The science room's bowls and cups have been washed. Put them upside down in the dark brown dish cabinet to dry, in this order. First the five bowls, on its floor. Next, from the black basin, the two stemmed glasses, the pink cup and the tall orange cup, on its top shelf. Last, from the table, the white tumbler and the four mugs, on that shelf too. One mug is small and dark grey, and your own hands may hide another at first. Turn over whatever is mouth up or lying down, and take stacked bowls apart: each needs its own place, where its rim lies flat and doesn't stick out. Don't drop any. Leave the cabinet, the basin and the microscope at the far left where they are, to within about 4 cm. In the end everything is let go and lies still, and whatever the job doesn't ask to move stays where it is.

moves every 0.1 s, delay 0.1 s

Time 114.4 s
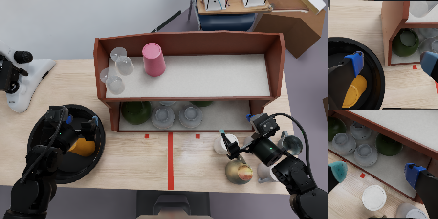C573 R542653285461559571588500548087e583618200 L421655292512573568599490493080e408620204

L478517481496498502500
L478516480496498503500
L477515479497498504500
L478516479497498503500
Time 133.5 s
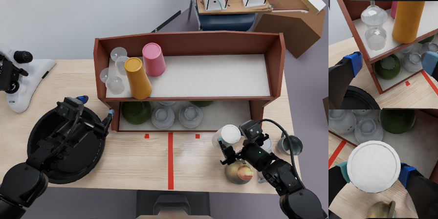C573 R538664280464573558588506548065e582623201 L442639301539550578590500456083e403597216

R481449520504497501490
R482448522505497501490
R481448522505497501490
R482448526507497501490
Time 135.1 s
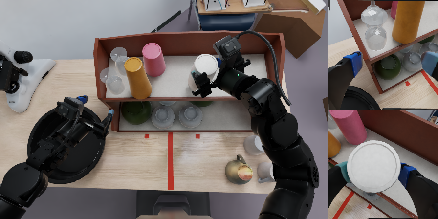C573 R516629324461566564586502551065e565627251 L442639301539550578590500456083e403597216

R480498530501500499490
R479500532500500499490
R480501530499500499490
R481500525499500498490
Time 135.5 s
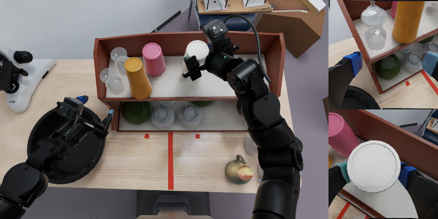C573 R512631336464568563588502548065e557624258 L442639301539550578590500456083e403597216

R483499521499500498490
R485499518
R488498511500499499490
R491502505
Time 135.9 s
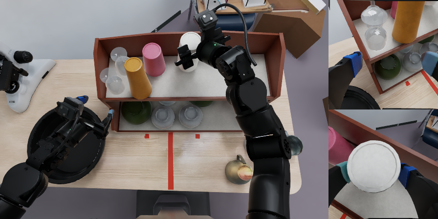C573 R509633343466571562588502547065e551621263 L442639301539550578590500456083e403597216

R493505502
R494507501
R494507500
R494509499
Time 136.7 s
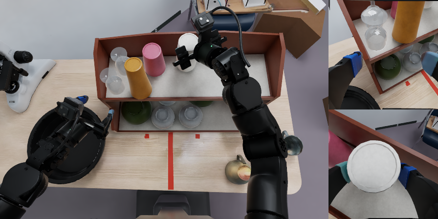C573 R508637344466570563588501547065e549622263 L442639301539550578590500456083e403597216

R495502499500498499525
R495501499500499499521
R495500499
R495500499
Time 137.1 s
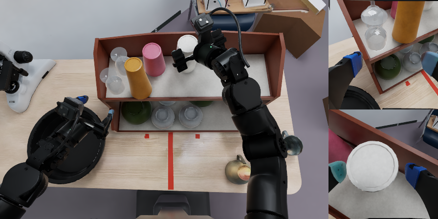C573 R507637344466570563588500547089e549622263 L442639301539550578590500456083e403597216

R497500500
hold
hold
hold
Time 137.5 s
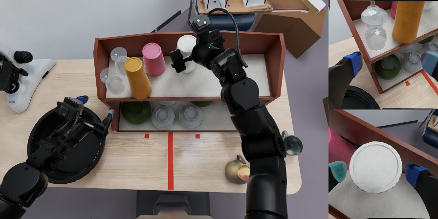C573 R507638344466570562588500548089e549622263 L442639301539550578590500456083e403598216

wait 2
R501500501500500500460 L507494502499499500500
R501500501500500500460 L515489503498498500500
R501500501500500500460 L526478507500498498500
R500499501501500501460 L531474509500498498500
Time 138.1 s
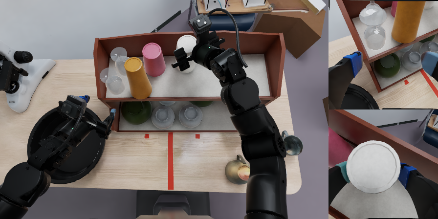C573 R507638344466571562588500548065e549622263 L445637301535554577591499459083e403601218

R500499501500500500460 L524479507
R500499500500500500460 L523480511502500498500
L523482516500498499500
L523482515501499497500
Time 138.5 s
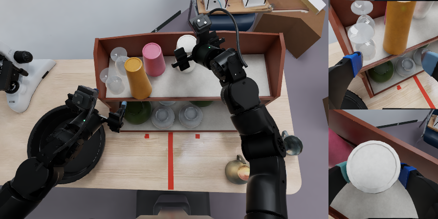C573 R507638344466571562588500547065e548622263 L455631305534555576592497461083e405610224

R502494500 L517486515e513523524
R503490499 L513492515e514520523
R503488499 L514491515501499498500
R503488500 L510491513
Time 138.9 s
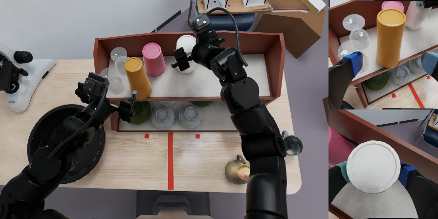C573 R506636343466571561587500549065e549622263 L461627311534553577592497462083e409618233

R505490501 L509494509
R506490501 L507496507500499499500
R505490501 L506497506
R505489501 L506498506
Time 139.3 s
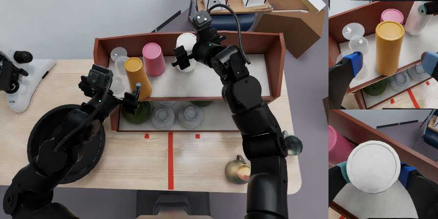C573 R507634343466571561587500549065e549621264 L463626314534553578593496463083e412620238

R505489500 L506498506500499500500
R506489500 L506498506
R506491501 L506497505
R505494501 L503498503
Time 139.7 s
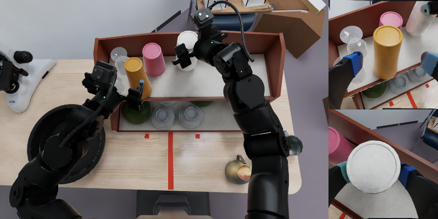C573 R507631342466571561587500549065e549620264 L465626316533553578593496463083e414621240

R504496501 L501498501
R503497501
R504497501 L501498501
R504497501 L501498501
R503498501
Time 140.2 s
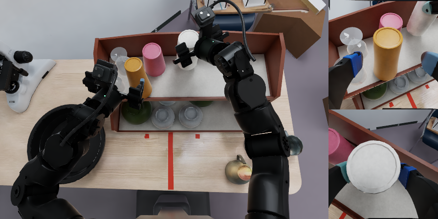C573 R508630343466571562587500548065e550620264 L465625316533553578593496464083e414621241

hold
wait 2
L503507507500500499500
L506514514501499498500
L504512510
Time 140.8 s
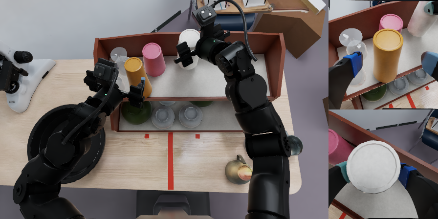C573 R508630343466571562588500548065e550620264 L466627319533552579593495464083e416622242

L504511509
L504510511
L505510509
L503506508
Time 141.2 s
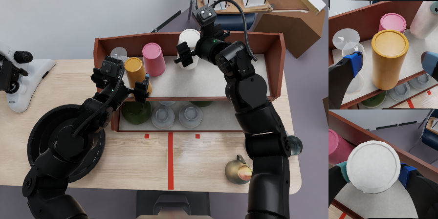C573 R508630343466571562588500548065e550620264 L468632323533553578593494465083e419624244

L503505508
L502504506
L501502503501501500460
L500500502501501500460
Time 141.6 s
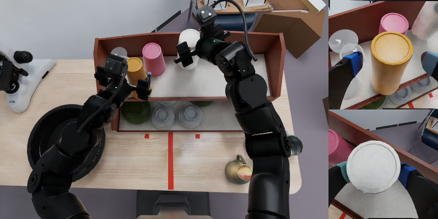C573 R508630343466571562588500548065e550620264 L469633325533552579593494464070e420625246

L499500501501500501460
L500500500500500501460
L500500500500500500460
L500500500500500500460
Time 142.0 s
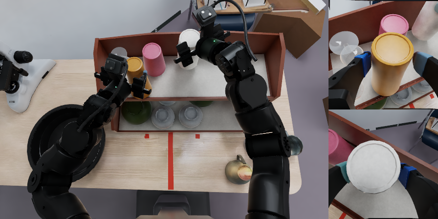C573 R508630343466571562588500548065e550620264 L469633325533552579593495464057e420625246

L500498501503500500490
L499496502505500500490
L498495502506500500490
L498494502507500500490
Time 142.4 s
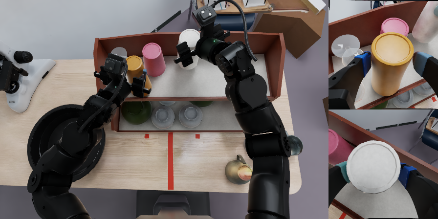C573 R508630343466571562588500548065e550620264 L469632326533548581593497464057e420625245

L498494502507500500490
L498495502506500500490
L499497501504500500490
hold
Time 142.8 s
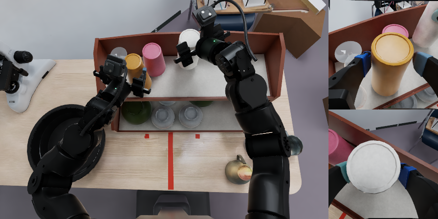C573 R508630343466571562588500548065e550620264 L469630327533541585593499464057e420626245

hold
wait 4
L498502500
L498506499
L498508499
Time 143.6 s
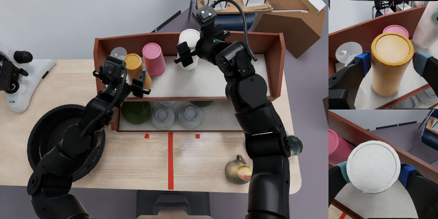C573 R508630343466571562588500548065e550620264 L468631327533540585593500464057e419626244

L499508500
L499509500
L500509500
L500506500499500500526
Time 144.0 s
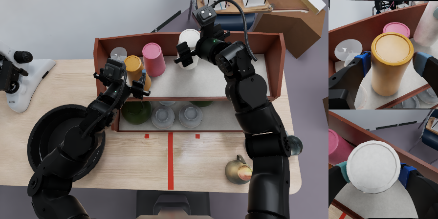C573 R508630343466571562588500548065e550620264 L468633327533540586593500464057e419627243

L500503500499500500526
L501502500499500500522
L501503500499500500505
L501503500
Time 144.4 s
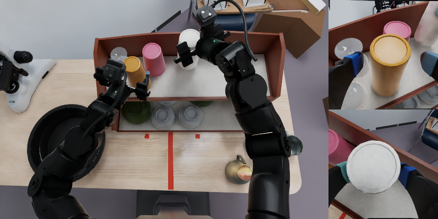C573 R508630343466571562588500548065e550620264 L468633327533540586593500464081e419627243

L500503499
L501502499
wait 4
R499503500 L499495498
R498506501 L498490495
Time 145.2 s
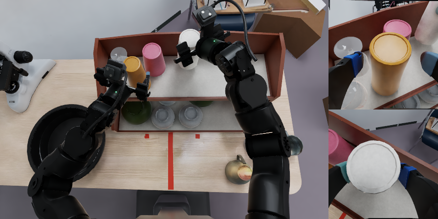C573 R508630343466571562588500548065e550620264 L468634326533541585593500464081e419627242

R497509501 L495481492
R497510500 L492474490
R497512499 L491475487
R496513499 L491480484503500499500
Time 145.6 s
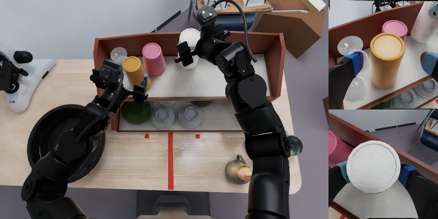C573 R509631343466570563588500547065e550620264 L466627322534541585593499463081e416624239

R496513500 L484494480504500499500
R495512499 L478507476503500499500
R495509499 L483509483
R495508499 L483509486
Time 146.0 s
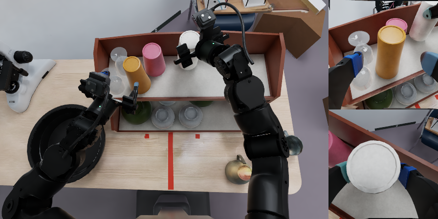C573 R508634344466570563588500547065e550621263 L459629314533539586593499464081e410620230

R495507499 L478511485
R495508499 L474516484
R495508498 L477514485
R496508498 L480511486499499501500
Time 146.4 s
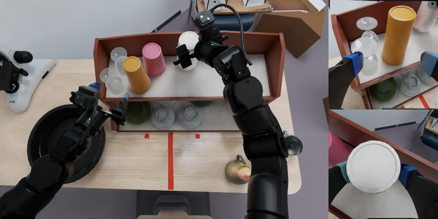C573 R508635344466570563588500547065e549621263 L451634308534538586593499463081e405614222

R496507499 L482510488
R496506499 L487507491
R496506498 L491505494
R496506498 L491503495500500501500
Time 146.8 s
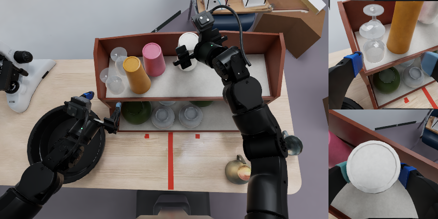C573 R508635344466570563588500547065e549622263 L446637304534539586593499464081e403606217

R497506498 L491502495
R497506499 L492502496499500502500
R497505499 L493502496
R497506499 L493501496
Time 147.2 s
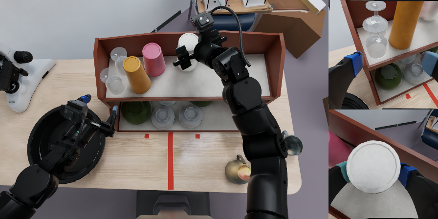C573 R508636344466570563588500547065e549622263 L444638302533540585593500464081e403602216

R497506498 L493502496
R497506498 L494503496
R497506498499499500524 L496502498
R497505499499499500524 L498500500
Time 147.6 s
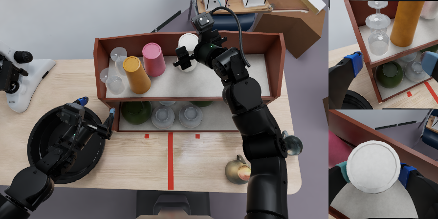C573 R508637344466570563588500547067e549622263 L442639301533540585593500464081e403599216

R497503499500499500520
R498503499
R499502499
hold
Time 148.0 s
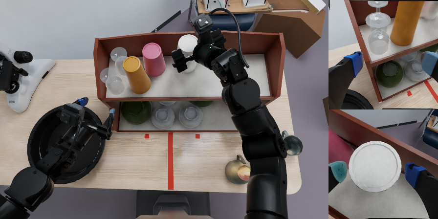C573 R508638344466570563588500547087e549623263 L442639301533540585593500464081e403598216

hold
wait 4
R502496497
R504492495
R509485492
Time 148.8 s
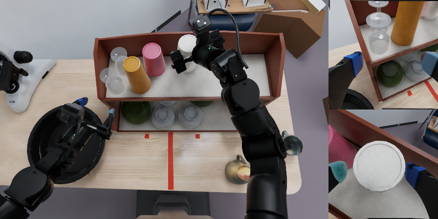C573 R506636342465570562587500550087e550623263 L441639301533540585593500464081e403598216

R516481491
R517482488
R517487487502503501500
R520500480503506503500
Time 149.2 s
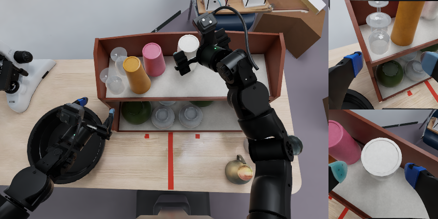C573 R509630337465569563587500549087e555624260 L441639301533540585593500464081e403598216

R524512474503508504500
R519515482501506502500
R519518482500505502500
R520516477502506503500
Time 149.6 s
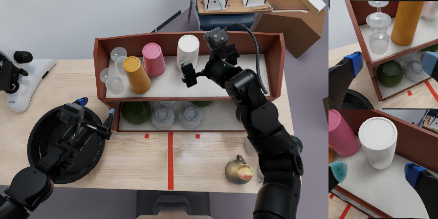C573 R514633329466565568590503543087e562630252 L441639301533540585593500464081e403598216

R522518476501506502500
R522522475499507501500
R522521473500508501500
R520520475500506501500
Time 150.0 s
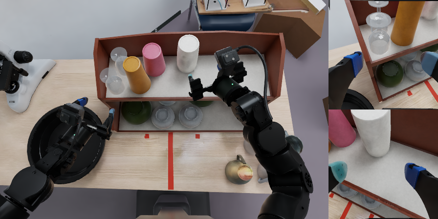C573 R521639320469561573593505535087e568634241 L441639301533540585593500464081e403598216

R520521473499506500500
R521521471498507500500
R519519473498506500500
R519520473498506500505
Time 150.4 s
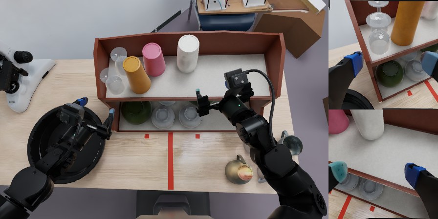C573 R527645310473561575596507529087e573636228 L441639301533540585593500464081e403598216

R520521471498507501505
R518520472497506500500e509496466
R518522471496506499500e507493466
R517521469497507500500
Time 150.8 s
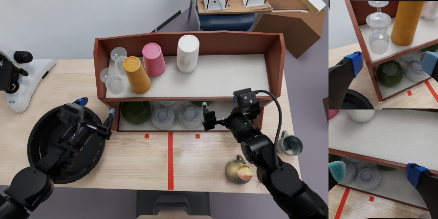C573 R532650300478560577597509521091e577634216 L441639301533540585593500464081e403598216

R516520471496506500500
R516521470495506500500
R517521468495507500500
R514521470495505500500
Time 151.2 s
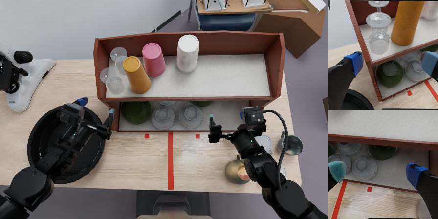C573 R538656290484561578599512511091e579629205 L441639301533540585593500464081e403598216

R514522469494505499500
R515522468494507499500
R513520470494506500500
R513520469494506500500
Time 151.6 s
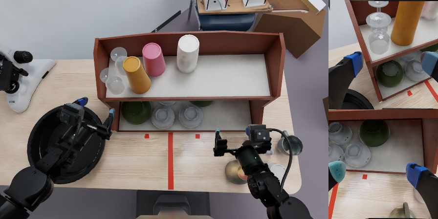C573 R543663280490565575599512503091e579624195 L441639301533540585593500464081e403598216

R514520468494508499500
R512519470494507499500e489492475
R512518470494508499500e487493476
R513518468493510499500
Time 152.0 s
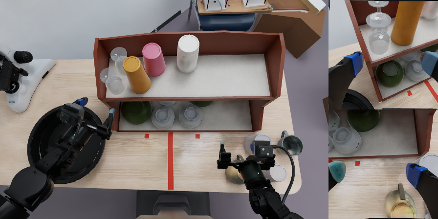C573 R548669269497569572599510494091e576620187 L441639301533540585593500464081e403598216

R512517470493510499500
R512516471493510498500
R513517470493511498500
R511517471493510498500e481497480
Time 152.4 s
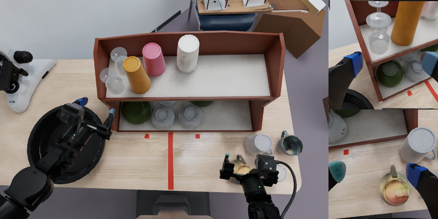C573 R552675258508575566598507480091e572618179 L441639301533540585593500464081e403598216

R509516475493510498500e479501481
R508513480495510499500
R506510485496509499500
R505509487496507499500
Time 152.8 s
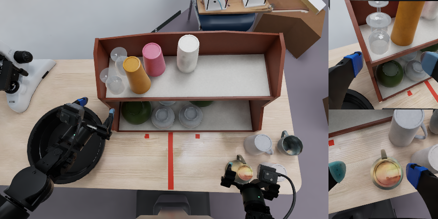C573 R555680251517579559595503468091e566617174 L441639301533540585593500464081e403598216

R504507490498505500500e484503490
R504505492498503499500e483503490
R505505492498505499500
R504506494498505500500
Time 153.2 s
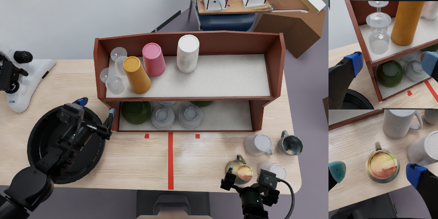C573 R556682248520580556593502464091e561618171 L441639301533540585593500464081e403598216

R503507494498505500500
R503506494498505499500e484506494
R502504497499503499500e486505495
R502501500
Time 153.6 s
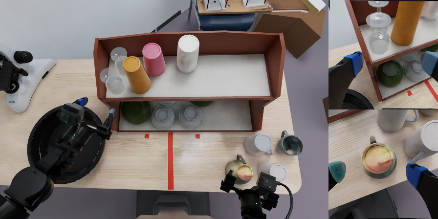C573 R556684245523582552591500459091e558619170 L441639301533540585593500464081e403598216

R503500502
R502500502
R502500502
R502500502
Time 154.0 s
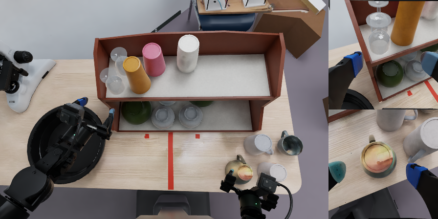C573 R556684245524582552591500459091e557620169 L441639301533540585593500464081e403598216

hold
hold
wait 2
R502509503
R504519506
